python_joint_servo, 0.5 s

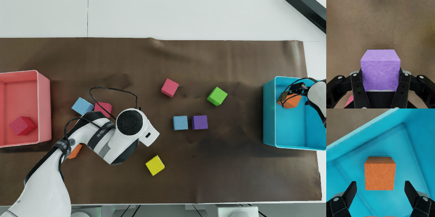R joints -7 24 -16 -100 7 124 8, 615 -625 95, -1 0 -100, -52 -85 1, 87. L joints -14 14 -24 -119 11 133 47, 492 96 71, 1 1 -100, -100 -4 -1, 61. Camera 461 16 899, 13 -3 -99, 0 -100 3
right.servo_j([-0.118, 0.420, -0.276, -1.745, 0.126, 2.157, 0.137])
right.gripper.move(0.087)
left.servo_j([-0.243, 0.248, -0.412, -2.079, 0.186, 2.323, 0.825])
left.gripper.move(0.061)

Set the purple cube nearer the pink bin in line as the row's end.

right.servo_j([-0.105, 0.421, -0.288, -1.746, 0.135, 2.163, 0.135])
left.servo_j([-0.246, 0.256, -0.411, -2.079, 0.186, 2.331, 0.822])
left.gripper.move(0.022)
